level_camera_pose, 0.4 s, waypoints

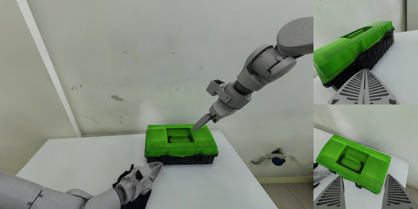R 221 380 460, -20 91 36, 89 1 47, 118. L 13 583 395, 59 38 71, 64 32 -70, 0. Base. Camera 626, 0 50 86, 100 1 0
R555595365480591536589501547118 L503646349559538571564532430000 B500500500

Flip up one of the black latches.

R555595365480591536589501547120 L503645347560537571564532430000
